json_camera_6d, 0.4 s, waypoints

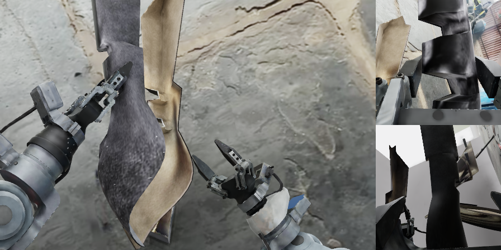R 31 45 1177, -67 -74 -4, -42 33 85, 101. L -108 -86 963, 52 -71 47, 50 -19 -85, 57. Camera 1428, 0 -30 -95
{"right": {"position": [0.031, 0.045, 1.177], "rotation": [0.610, -0.587, 0.532, -0.416, 0.333, 0.846], "gripper": 0.101}, "left": {"position": [-0.108, -0.086, 0.963], "rotation": [-0.690, -0.676, -0.258, 0.500, -0.186, -0.846], "gripper": 0.057}}

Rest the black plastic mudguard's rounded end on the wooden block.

{"right": {"position": [0.004, 0.017, 1.173], "rotation": [0.605, -0.584, 0.541, -0.429, 0.333, 0.840], "gripper": 0.101}, "left": {"position": [-0.109, -0.087, 0.961], "rotation": [-0.691, -0.674, -0.261, 0.499, -0.183, -0.847], "gripper": 0.016}}
